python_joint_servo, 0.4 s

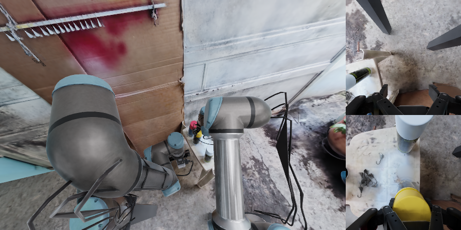R joints 95 -27 95 -155 -86 -27, 602 -105 187, -4 6 -100, -53 84 8, 65. L joints 31 -63 139 -166 -90 -79, 313 42 354, 0 0 -100, -34 94 0, 88. Camera 72 -10 1213, 56 12 -82, 11 -99 -7
right.servo_j([1.650, -0.471, 1.650, -2.710, -1.508, -0.478])
right.gripper.move(0.065)
left.servo_j([0.541, -1.091, 2.425, -2.905, -1.573, -1.373])
left.gripper.move(0.088)

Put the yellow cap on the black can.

right.servo_j([1.650, -0.453, 1.642, -2.716, -1.508, -0.478])
right.gripper.move(0.025)
